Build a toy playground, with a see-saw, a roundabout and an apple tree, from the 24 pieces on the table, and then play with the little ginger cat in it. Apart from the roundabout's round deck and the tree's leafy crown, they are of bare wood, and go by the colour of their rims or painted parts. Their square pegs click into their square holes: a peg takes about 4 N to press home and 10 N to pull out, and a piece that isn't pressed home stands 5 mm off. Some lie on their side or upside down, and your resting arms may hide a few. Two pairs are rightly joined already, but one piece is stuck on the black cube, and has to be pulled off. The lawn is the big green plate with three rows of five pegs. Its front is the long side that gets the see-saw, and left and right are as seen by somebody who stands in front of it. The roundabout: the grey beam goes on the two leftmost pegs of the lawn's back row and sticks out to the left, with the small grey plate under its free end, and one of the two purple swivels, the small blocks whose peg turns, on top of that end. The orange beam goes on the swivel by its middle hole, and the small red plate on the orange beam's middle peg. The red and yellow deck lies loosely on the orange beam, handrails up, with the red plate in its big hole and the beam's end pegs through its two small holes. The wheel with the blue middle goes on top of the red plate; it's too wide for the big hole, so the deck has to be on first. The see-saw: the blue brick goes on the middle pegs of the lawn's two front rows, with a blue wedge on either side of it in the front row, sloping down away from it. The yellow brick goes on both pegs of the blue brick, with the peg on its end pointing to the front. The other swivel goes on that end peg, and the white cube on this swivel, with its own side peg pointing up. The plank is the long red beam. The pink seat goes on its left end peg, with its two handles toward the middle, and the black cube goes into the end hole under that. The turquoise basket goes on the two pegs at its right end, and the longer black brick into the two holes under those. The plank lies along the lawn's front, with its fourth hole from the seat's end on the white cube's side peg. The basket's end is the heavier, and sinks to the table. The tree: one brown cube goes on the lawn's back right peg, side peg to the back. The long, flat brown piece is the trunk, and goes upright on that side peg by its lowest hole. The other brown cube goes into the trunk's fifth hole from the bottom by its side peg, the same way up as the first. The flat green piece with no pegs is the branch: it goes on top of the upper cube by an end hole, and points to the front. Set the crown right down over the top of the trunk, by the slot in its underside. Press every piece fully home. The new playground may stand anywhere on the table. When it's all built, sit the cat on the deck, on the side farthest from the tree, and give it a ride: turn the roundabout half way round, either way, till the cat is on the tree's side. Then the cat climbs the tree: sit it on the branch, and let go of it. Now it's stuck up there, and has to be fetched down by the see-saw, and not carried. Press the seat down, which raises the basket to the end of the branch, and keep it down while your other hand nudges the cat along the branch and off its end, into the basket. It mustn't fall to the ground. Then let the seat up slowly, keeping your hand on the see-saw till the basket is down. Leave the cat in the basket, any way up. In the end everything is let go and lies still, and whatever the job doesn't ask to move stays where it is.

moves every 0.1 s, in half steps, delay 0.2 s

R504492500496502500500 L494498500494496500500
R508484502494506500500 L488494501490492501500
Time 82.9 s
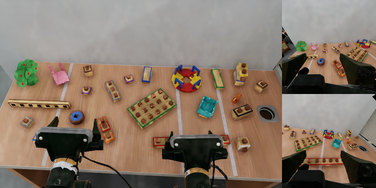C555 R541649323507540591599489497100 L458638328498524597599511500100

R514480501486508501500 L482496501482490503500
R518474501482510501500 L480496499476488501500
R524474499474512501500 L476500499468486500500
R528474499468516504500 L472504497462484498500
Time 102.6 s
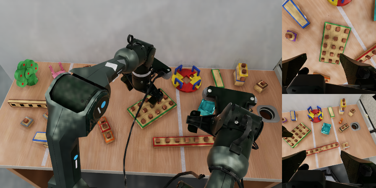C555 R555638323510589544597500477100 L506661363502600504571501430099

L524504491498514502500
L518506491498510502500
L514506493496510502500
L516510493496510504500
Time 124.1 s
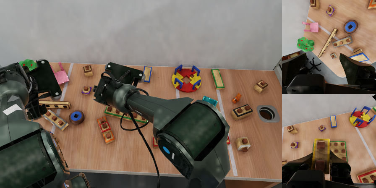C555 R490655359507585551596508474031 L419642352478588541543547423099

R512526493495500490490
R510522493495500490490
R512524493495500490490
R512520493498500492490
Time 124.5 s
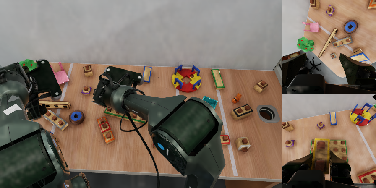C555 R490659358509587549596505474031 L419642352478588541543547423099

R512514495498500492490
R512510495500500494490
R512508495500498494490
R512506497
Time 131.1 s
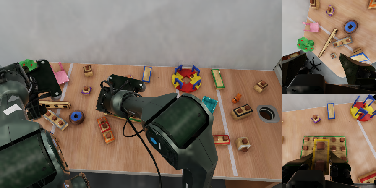C555 R492667357512587547596501474033 L419642352478588541543547423099

R500494500
R500492502
R500494502
R500494502
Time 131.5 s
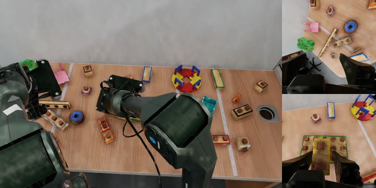C555 R492667357512588547596501474053 L419642352478588541543547423099

R500494502
R500494502
R493474488
R491454476
R490444468
R490442466
R495448472
R497452478
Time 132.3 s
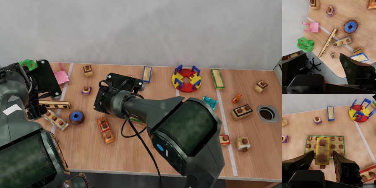C555 R491660353512587548596502474053 L419642352478588541543547423099

R505450478500500502500
R513448477500500506500
R526434469503500510500
R540426460503498514500
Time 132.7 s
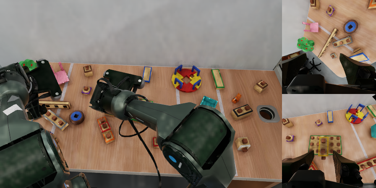C555 R491652350510587549596503474053 L419642352478588541543547423099

R557422443505498518500
R571424434507496520500
R571438432507496518500
R565452435507494516500
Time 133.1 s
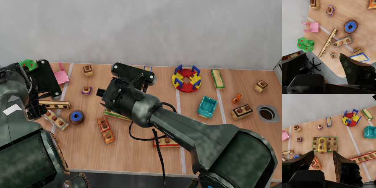C555 R498637343499585553596516476053 L419642352478588541543547423099

R559464439507494516500
R555472439509492516500
R557476437511492515500
R551482443509492512500
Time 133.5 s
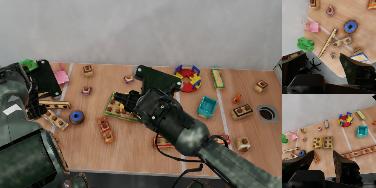C555 R509629334489580558594527480053 L419642352478588541543547423099

R545486448509492510500
R542490452510490505500
R532490466508490502500
R521486481506492498500
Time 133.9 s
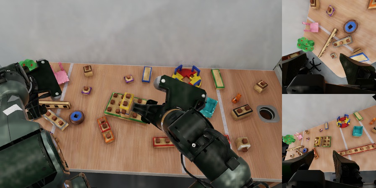C555 R518625325481574564592536486053 L419642352478588541543547423099

R506484506500492492500
R499478524495494488500
R491472551491494486500
R482472569487496485500
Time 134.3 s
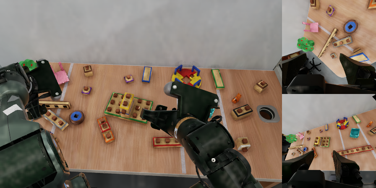C555 R521622324481573565594533490053 L419642352478588541543547423099

R483480561487496489500
R481490565487498491500
R482498571485498491500
R478500577483500491500
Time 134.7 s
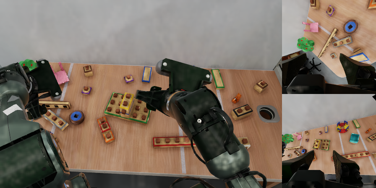C555 R519618334486578560596525489053 L419642352478588541543547423099

R476508581483500491500
R476516583483500491500
R480520581485498491500
R482528581485498491500
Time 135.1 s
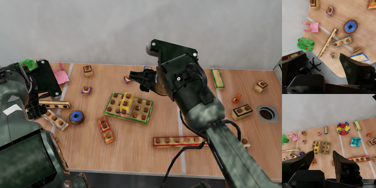C555 R515620348491585552597519487053 L419642352478588541543547423099

R484534579486500493500
R484536577486500493500
R484542575486500493500
R484548573486500493500
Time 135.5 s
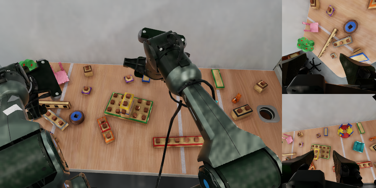C555 R512625361495589545598513486053 L419642352478588541543547423099

R486550571486500495500
R489556567486500495500
R491558565488500495500
R491560561488500495500
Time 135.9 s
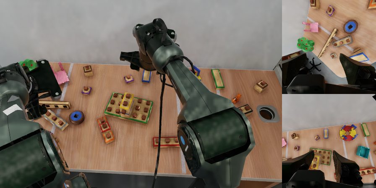C555 R510633373498592538599508485053 L419642352478588541543547423099

R491564559488500495500
R493566558490498495500
R495568554490498497500
R497566548492500496500
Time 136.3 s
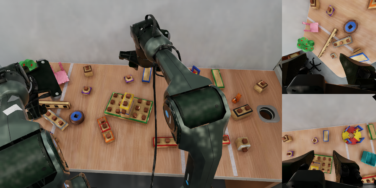C555 R508644382501595532599504484053 L419642352478588541543547423099

R498558542494500498500
R498548536496500498500
R500538530
R499528526
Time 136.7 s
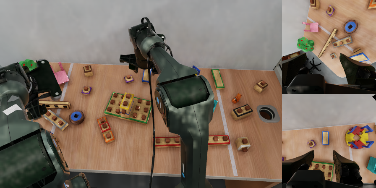C555 R508655388503596526599501484053 L419642352478588541543547423099

R499522522500498500500
R501518520
R501516516
R501516514
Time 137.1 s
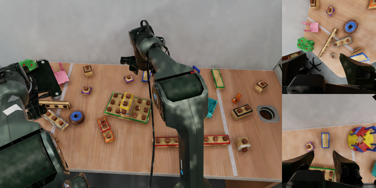C555 R508659390504597525599500484053 L419642352478588541543547423099

R501516516
R501518516
R501514512
R499508510
